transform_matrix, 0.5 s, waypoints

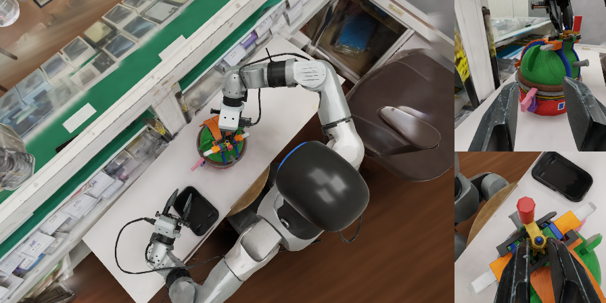R 243 7 177, -44 55 -71, 77 64 1, 13. L 213 201 157, 45 -89 5, -89 -45 0, 33. Camera 82 155 919, 18 -16 -97, -67 -74 0
right matrix: -0.455 0.771 -0.445 0.243 0.544 0.636 0.547 0.007 0.705 0.007 -0.709 0.177; gripper: 0.013
left matrix: -0.023 -0.891 0.454 0.213 0.050 -0.455 -0.889 0.201 0.998 0.003 0.055 0.157; gripper: 0.033

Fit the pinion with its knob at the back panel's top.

right matrix: -0.448 0.773 -0.449 0.243 0.551 0.634 0.542 0.006 0.704 -0.005 -0.710 0.176; gripper: 0.028
left matrix: -0.023 -0.891 0.454 0.213 0.050 -0.455 -0.889 0.201 0.998 0.002 0.055 0.157; gripper: 0.032
